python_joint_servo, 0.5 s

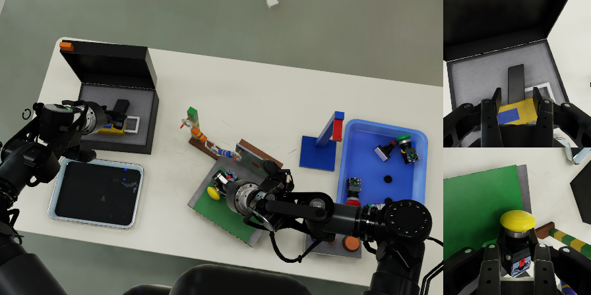R joints 78 -11 -6 95 2 -26 -34, 334 41 108, 28 43 -86, 49 71 51, 31. L joints -55 47 -22 -67 -92 43 -5, 489 352 120, 49 -12 -87, -20 -98 2, 49. Camera 105 3 1154, 31 5 -95, 15 -99 0
right.servo_j([1.369, -0.195, -0.106, 1.655, 0.027, -0.459, -0.592])
right.gripper.move(0.031)
left.servo_j([-0.964, 0.821, -0.388, -1.175, -1.614, 0.755, -0.092])
left.gripper.move(0.049)

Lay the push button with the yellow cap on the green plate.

right.servo_j([1.355, -0.184, -0.120, 1.640, 0.017, -0.456, -0.572])
right.gripper.move(0.000)
left.gripper.move(0.050)
